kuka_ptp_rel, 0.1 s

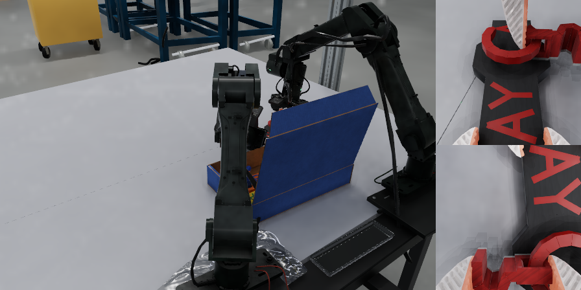R joints 7 128 96 -60 -15 -97, 404 -206 36, -7 25 -97, 98 22 -2, 44. L joints -33 139 75 35 32 16, 411 -119 17, 29 -86 -42, -95 -32 -1, 39. Camera -404 589 625, 71 -48 -51, -56 -83 0

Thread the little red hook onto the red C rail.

R: PTP_REL {A1 -0.04, A2 0.00, A3 -0.08, A4 0.08, A5 -0.02, A6 -0.11}
R: GRIP(39.0)
L: PTP_REL {A1 0.01, A2 -0.04, A3 -0.07, A4 0.03, A5 0.03, A6 0.01}
L: GRIP(28.9)
